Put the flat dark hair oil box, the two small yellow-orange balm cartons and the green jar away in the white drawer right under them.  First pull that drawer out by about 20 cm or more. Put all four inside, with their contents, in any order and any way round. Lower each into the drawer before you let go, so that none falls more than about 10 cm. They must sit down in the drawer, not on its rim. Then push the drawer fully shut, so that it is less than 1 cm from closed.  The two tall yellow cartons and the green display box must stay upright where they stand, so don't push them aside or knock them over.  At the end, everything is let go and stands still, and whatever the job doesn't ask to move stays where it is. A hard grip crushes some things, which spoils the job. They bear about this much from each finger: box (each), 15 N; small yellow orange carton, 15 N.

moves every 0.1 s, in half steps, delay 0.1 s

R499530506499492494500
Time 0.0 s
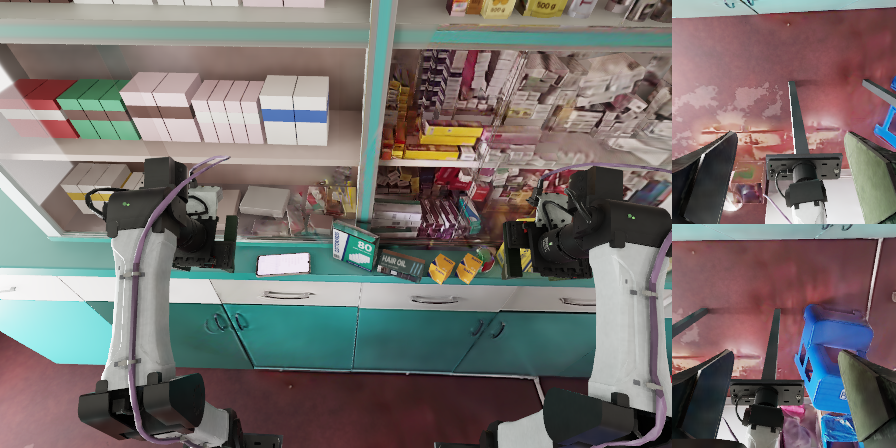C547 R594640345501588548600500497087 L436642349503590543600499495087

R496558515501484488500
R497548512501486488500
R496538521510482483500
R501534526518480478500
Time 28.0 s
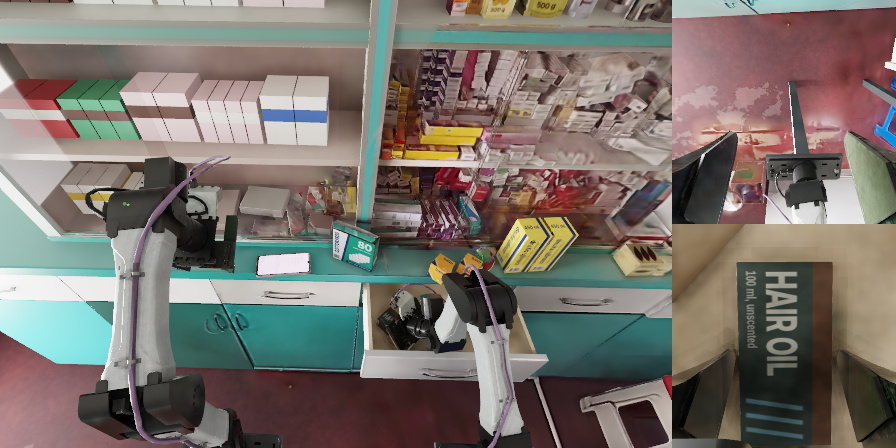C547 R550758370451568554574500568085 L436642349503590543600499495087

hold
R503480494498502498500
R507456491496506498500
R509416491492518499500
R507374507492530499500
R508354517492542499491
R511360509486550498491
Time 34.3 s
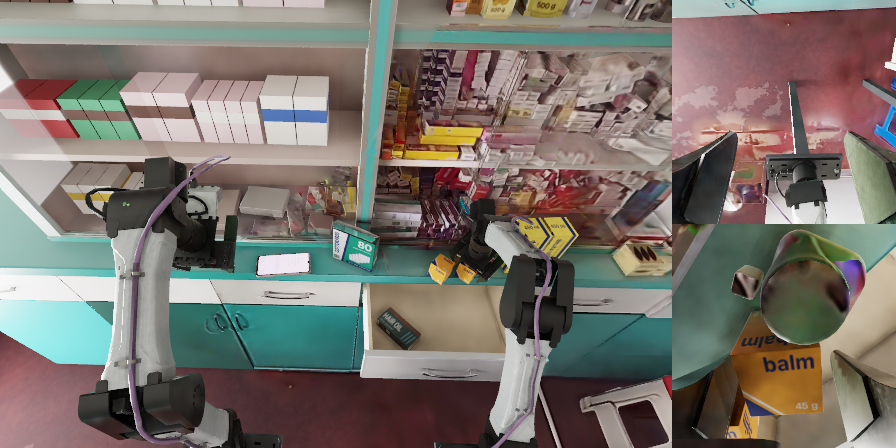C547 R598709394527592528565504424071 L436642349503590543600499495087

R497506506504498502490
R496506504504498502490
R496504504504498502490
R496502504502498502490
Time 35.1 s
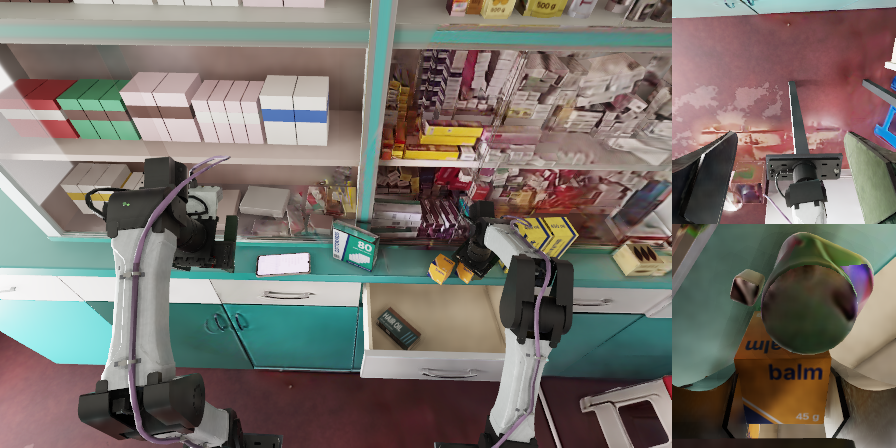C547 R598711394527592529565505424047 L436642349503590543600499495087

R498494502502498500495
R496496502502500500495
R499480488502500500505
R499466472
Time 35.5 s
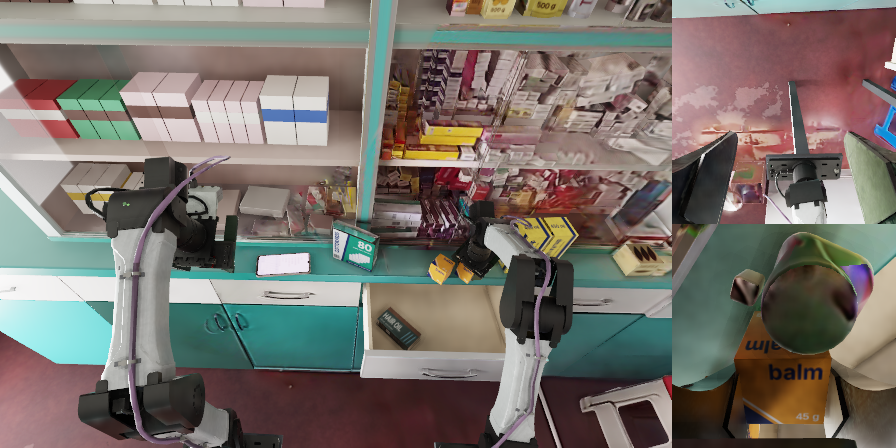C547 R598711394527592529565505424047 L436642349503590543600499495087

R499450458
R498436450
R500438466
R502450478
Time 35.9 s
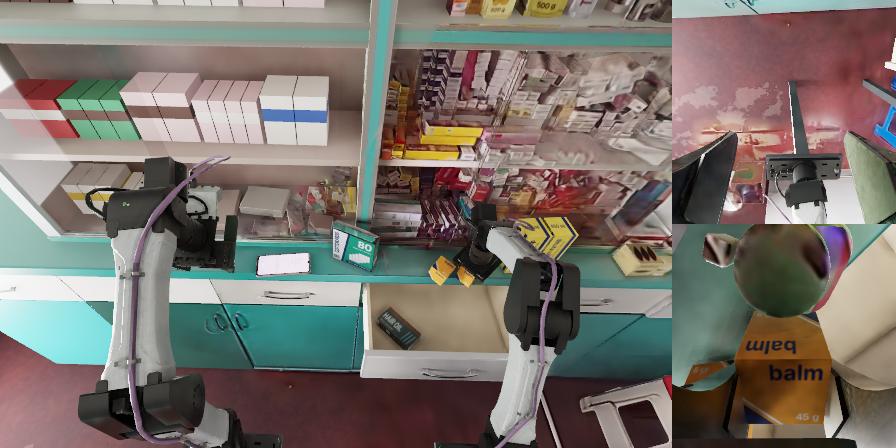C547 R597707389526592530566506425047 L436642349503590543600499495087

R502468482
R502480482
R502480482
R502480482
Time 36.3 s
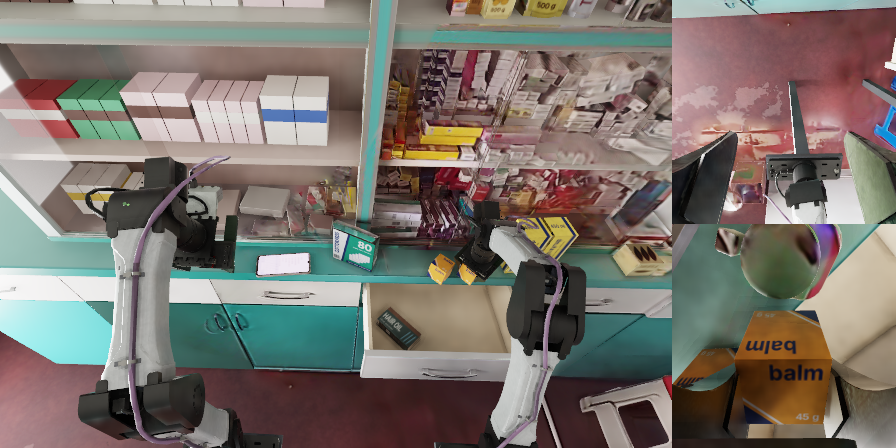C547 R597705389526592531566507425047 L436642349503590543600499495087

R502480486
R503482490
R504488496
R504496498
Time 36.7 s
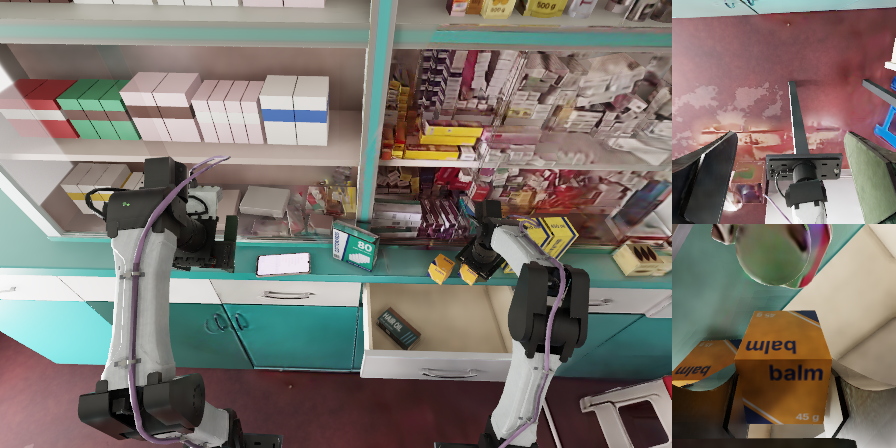C547 R597703387526592531566506425047 L436642349503590543600499495087

R504502500
R504502502
R504502502
R504502502
R504502502
R504502502
R504502500
hold
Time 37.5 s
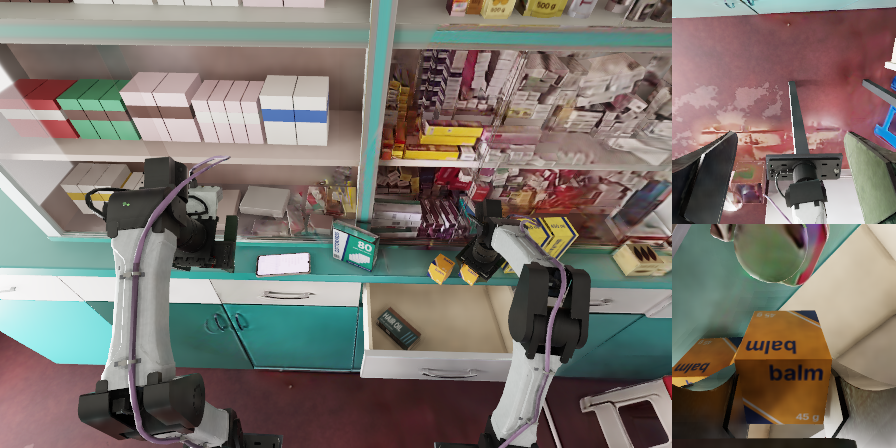C547 R597703387526592530566506425047 L436642349503590543600499495087

hold
R503502473500490500500
R504504447502480498500
R502508427506472497500
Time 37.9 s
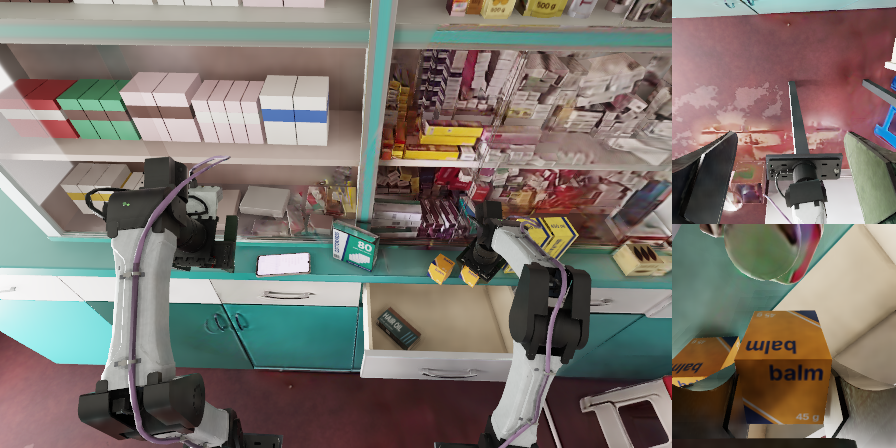C547 R598705381526593526568502427047 L436642349503590543600499495087

R497502438514466500500
R494502460520464502500
R489520473523462504500
R485536477521460506500
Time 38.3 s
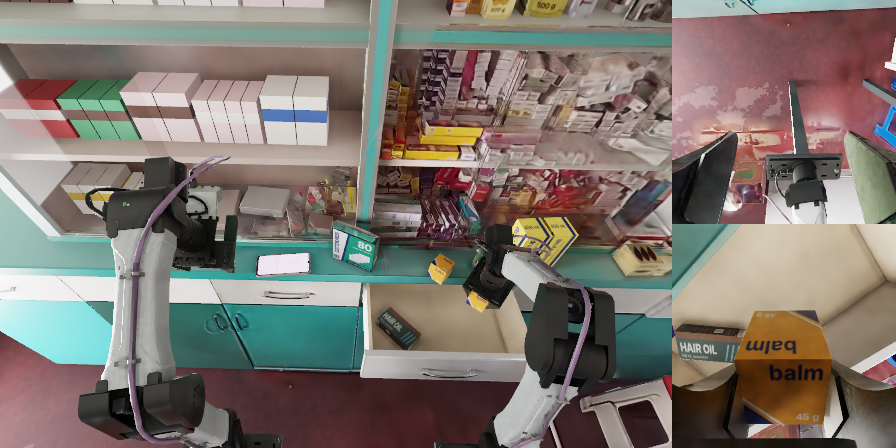C547 R599708365523593530578501437047 L436642349503590543600499495087

R484542482521460506500
R483550494521460506500
R480554504523460508500
R481556512523460508500
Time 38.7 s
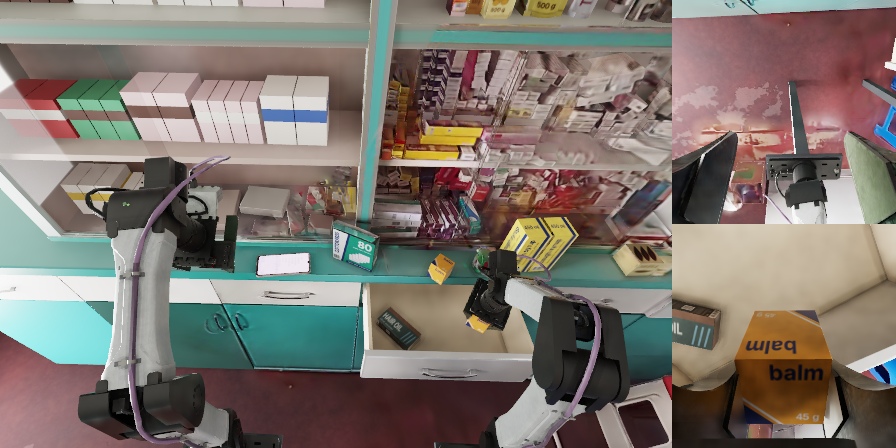C547 R597718356516593533587502450047 L436642349503590543600499495087

R478564521521462508500
R477572527519462508500
R475582527515462508500
R468592520511464509500
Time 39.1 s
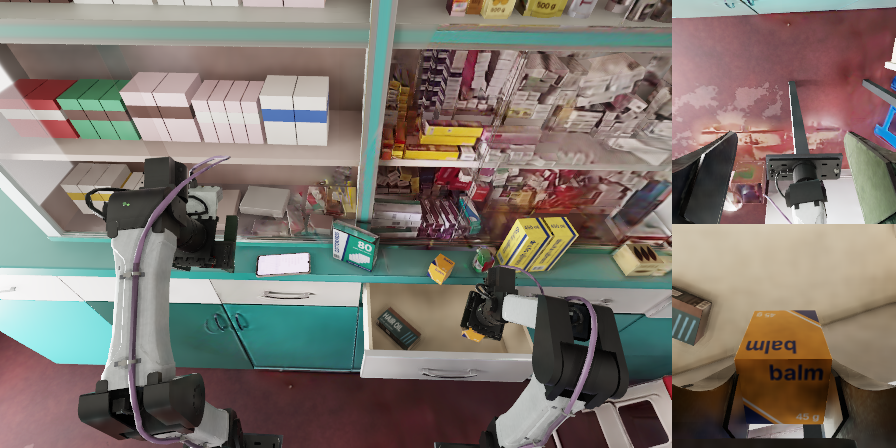C547 R596728354509592538594505465047 L436642349503590543600499495087

R464592520509464509500
R462588524511466509500
R450582522509466507500
R440572519509468505500
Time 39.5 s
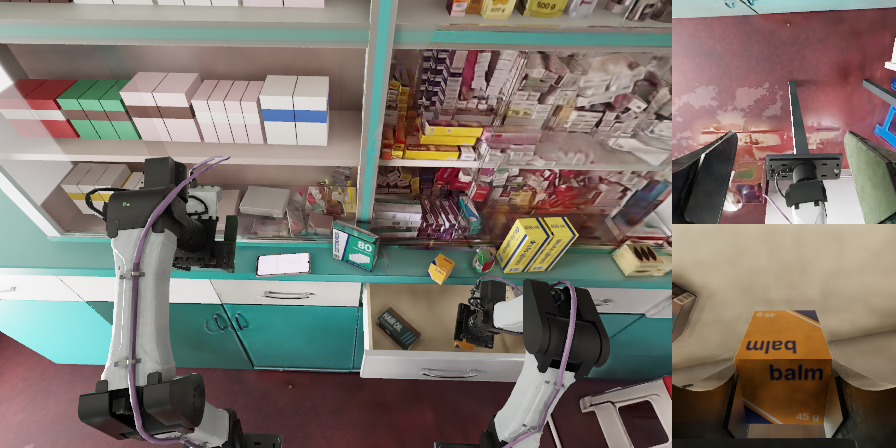C547 R593742353503593537597506477047 L436642349503590543600499495087

R435562515507470505500
R441554513507476505500
R457540511507484507500
R461536508505488506500
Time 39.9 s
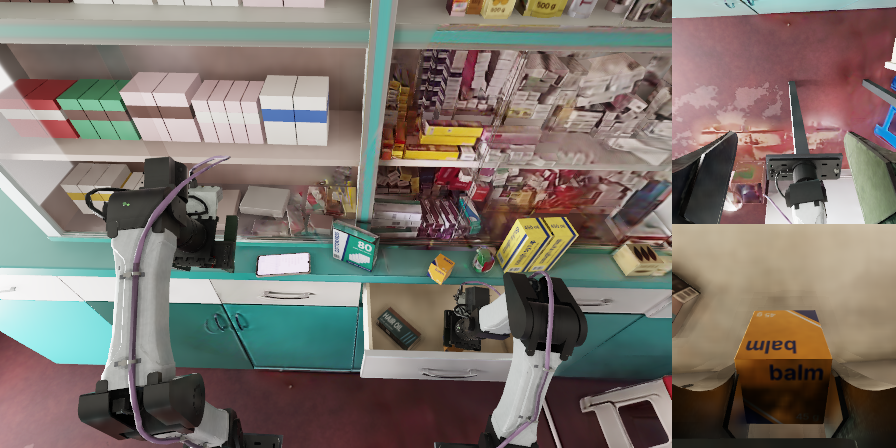C547 R588748354500593538599505487047 L436642349503590543600499495087

R462534504505488506500
R460536502503488506500
R464534500503490506500
R468532498500492504500
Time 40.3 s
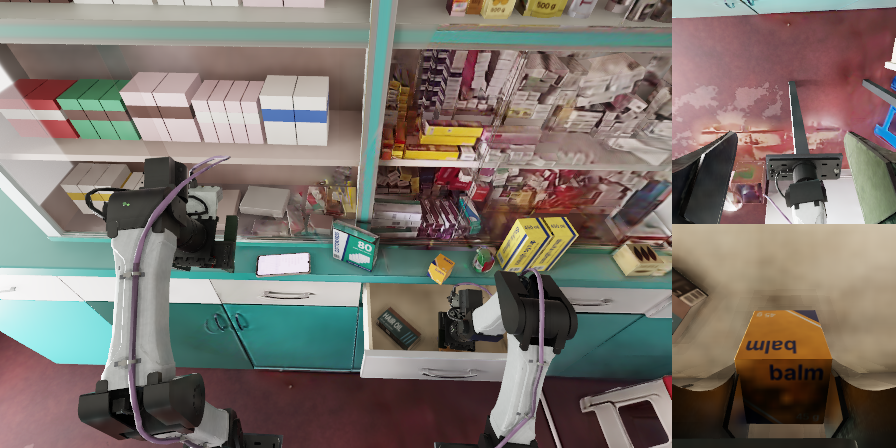C547 R585751354498592539599505491047 L436642349503590543600499495087

R470532497500492504500
R469532495500494504500
R469532495500494504500
R476526499502496504500
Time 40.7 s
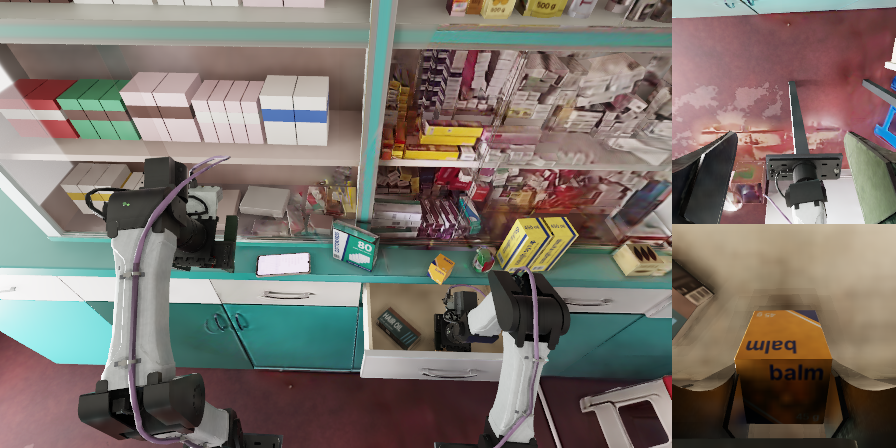C547 R582754354497592538600505494047 L436642349503590543600499495087

R480522498
R484520498
R483520496
R483520494
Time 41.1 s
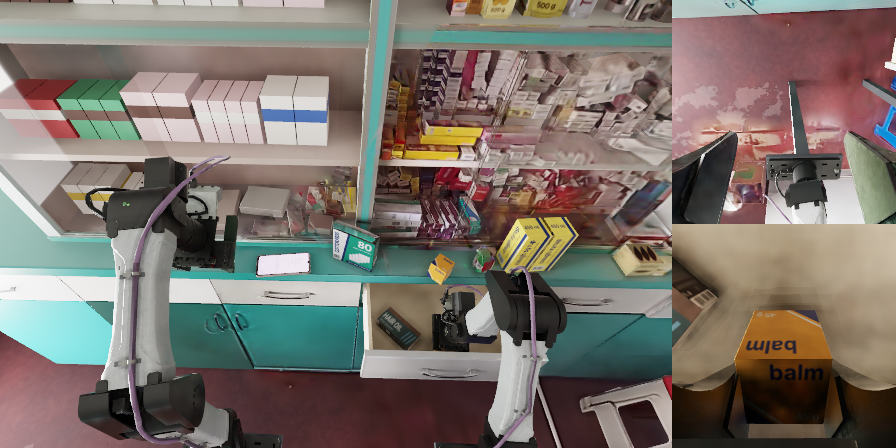C547 R581755355497592540600505495047 L436642349503590543600499495087

R485516492
R488508497
R492502503
R496500504
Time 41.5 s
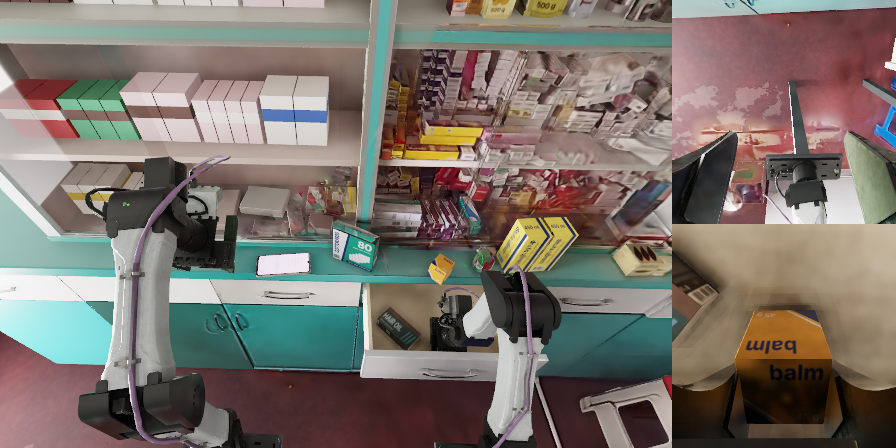C547 R580757354497592539600505496047 L436642349503590543600499495087

hold
hold
hold
hold
R498500498498498502538
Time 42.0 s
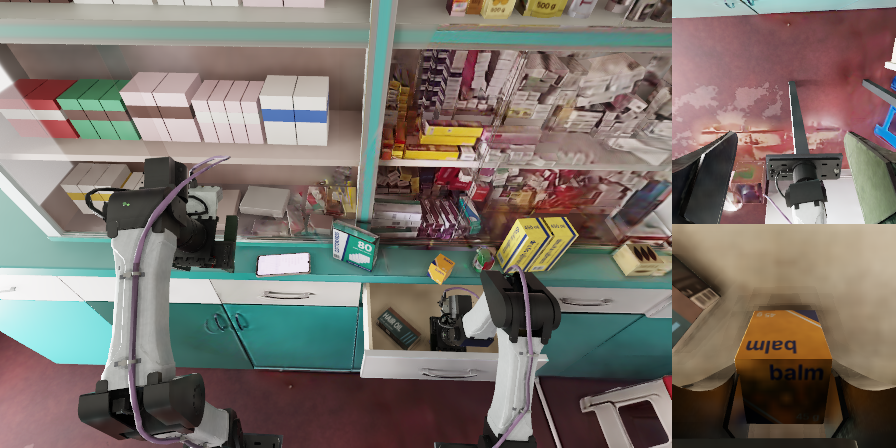C547 R580757354496592539600506495047 L436642349503590543600499495087

R498500498498498502538
R498500498498500502526
hold
hold
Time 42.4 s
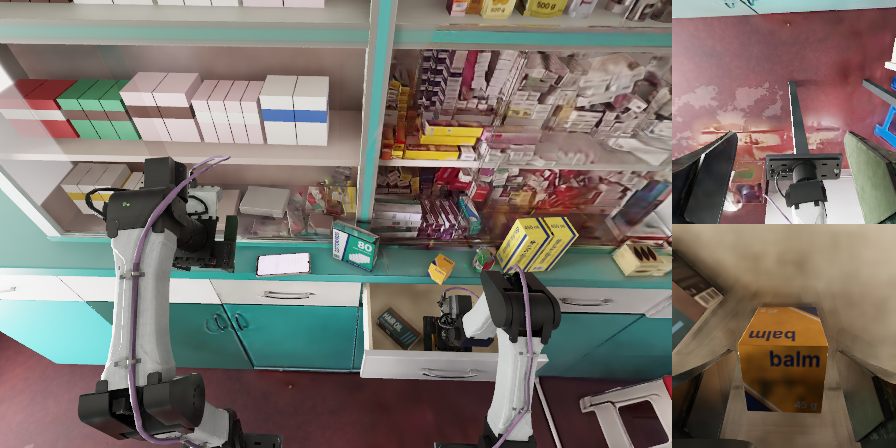C547 R579757354495592539600507496083 L436642349503590543600499495087

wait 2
R504476500500502504500
R504452502503502508500
R511410511512506515496
R519372524522508520500
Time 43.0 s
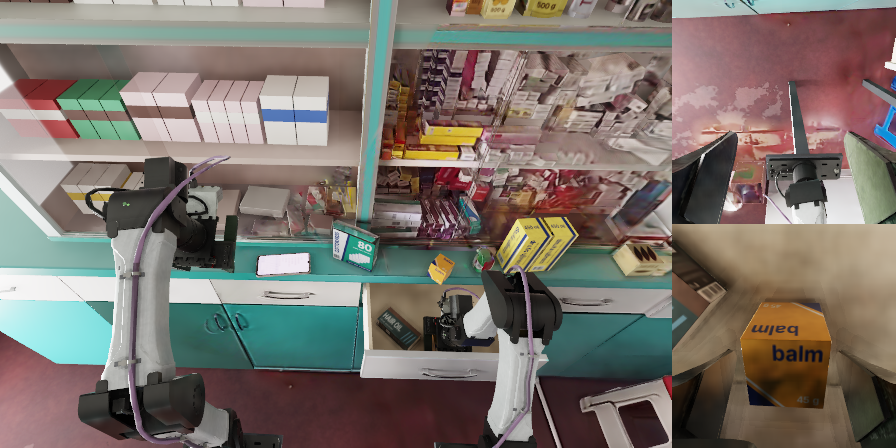C547 R579753354492592539599510495083 L436642349503590543600499495087

R530352531530510521500
R532354531530510521500
R535366526530508517500
R537372526530508513500
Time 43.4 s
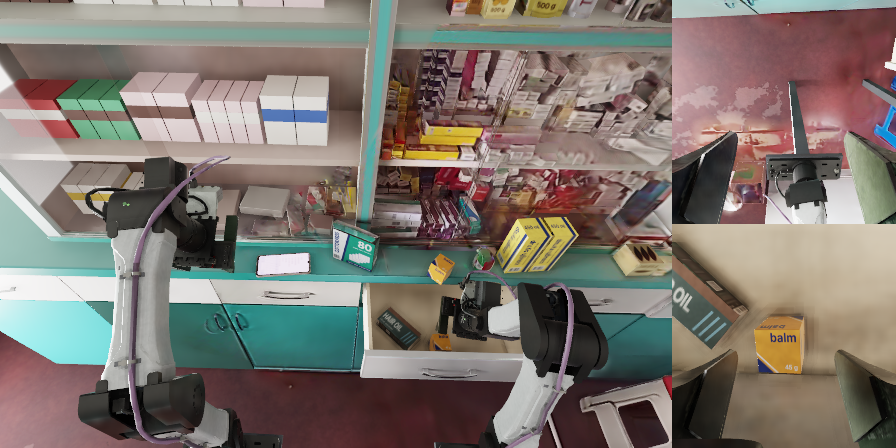C547 R586730362488581557597520491081 L436642349503590543600499495087

R545380539532506502500
R552378555538506494500
R559386578540506479500
R565388593541506467500
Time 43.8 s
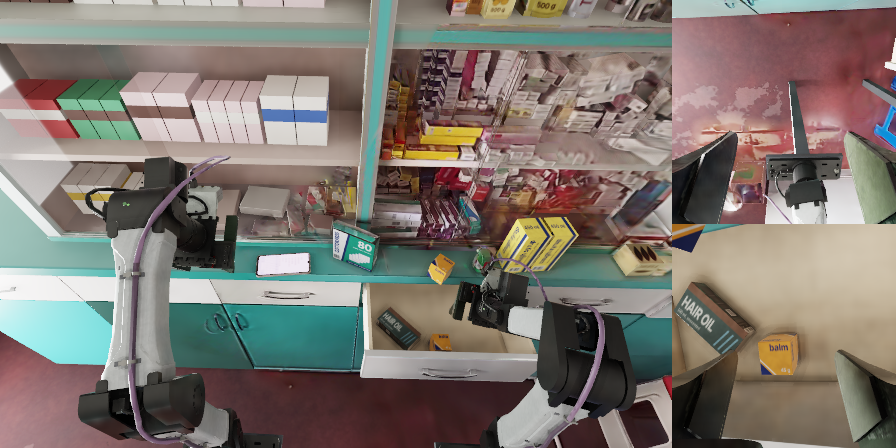C547 R592718366490574567597523489081 L436642349503590543600499495087

R569394601540506457500
R576392606543508449500
R568408591537508454500
R552430571530506462500
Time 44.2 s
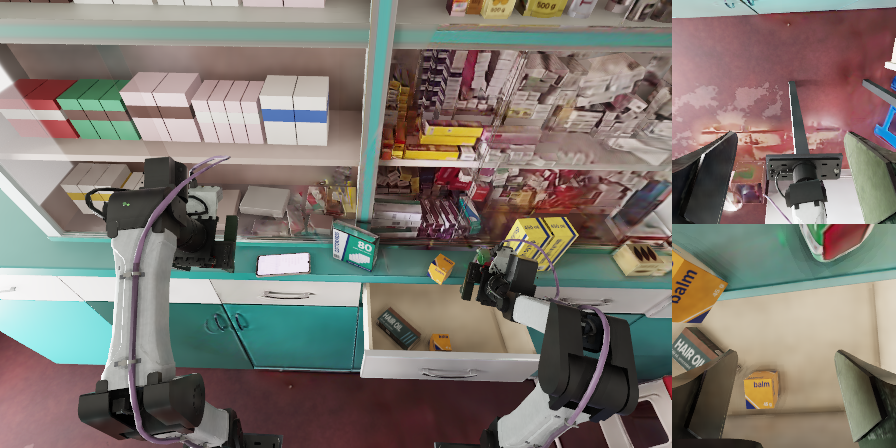C547 R601705380503563578599509488081 L436642349503590543600499495087

R536450554521504472500
R529460545517504476500
R525458544518502478500
R523454544520502478500
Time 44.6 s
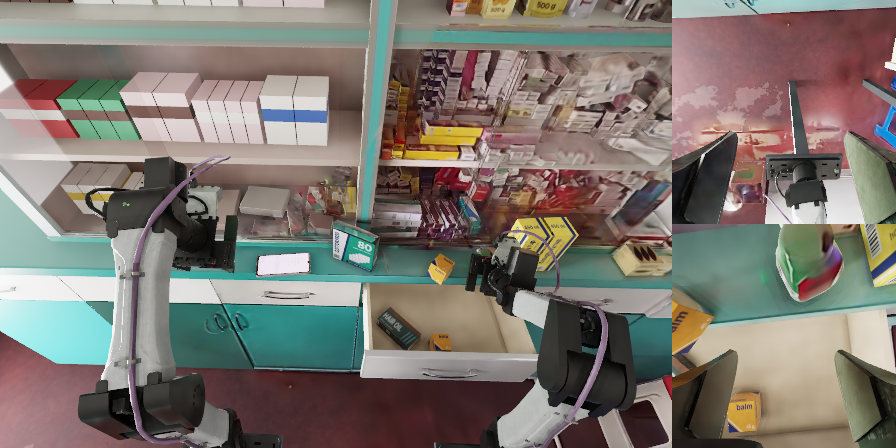C547 R604703383509560580599502488081 L436642349503590543600499495087

R523452544520502480500
R523452544520502480500
R520456538518502482500
R518460534516502484500
